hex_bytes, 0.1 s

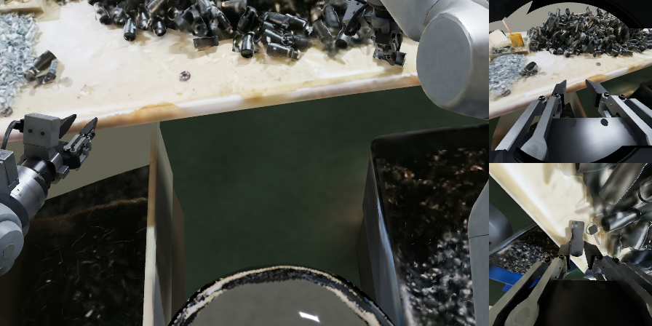R 226 838 717, 23 97 7, 40 -16 90, 25. L -333 775 553, 22 38 90, 97 0 -24, 39. Camera 854, -6 86 51, 100 7 0

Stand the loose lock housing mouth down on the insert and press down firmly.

81980C7987CB884814FFF800800800800800800983
